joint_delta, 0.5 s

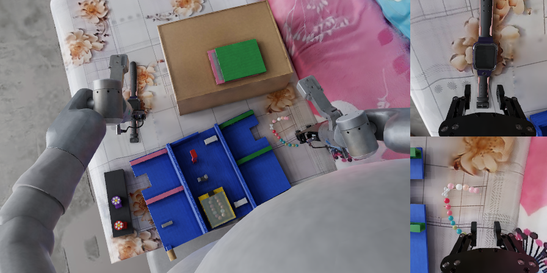R joints 41 62 -97 -98 94 15 -32, 317 -291 43, 34 5 -94, 13 -99 -1, 25. L joints -51 19 81 -50 -95 49 28, 495 141 46, 18 -4 -98, -25 -97 0, 39. Camera 130 51 1026, 25 -8 -96, -31 -95 0

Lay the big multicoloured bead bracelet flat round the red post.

R486466492548488486514501 L500497503505502499497501
